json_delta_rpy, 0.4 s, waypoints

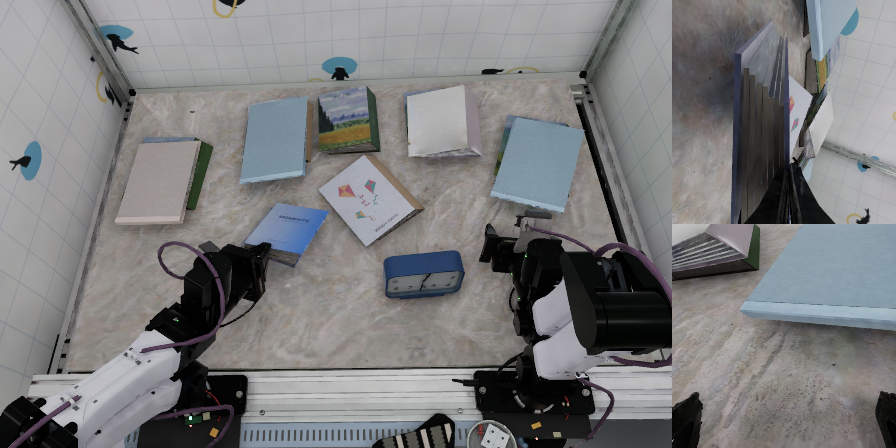R 302 -313 42, 92 -4 -40, -8 -99 -8, 92. L 248 172 104, 83 -38 -41, 44 -1 90, 2. Camera -172 -7 943, 49 5 -87, 0 -100 -5

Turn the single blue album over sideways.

{"right": {"position": {"x": 0.1, "y": 0.0, "z": 0.1}}, "left": {"position": {"x": 1.4, "y": -0.2, "z": 5.5}, "rotation": {"roll": 0.0, "pitch": -0.8, "yaw": 0.3}, "grip": 0.00}}
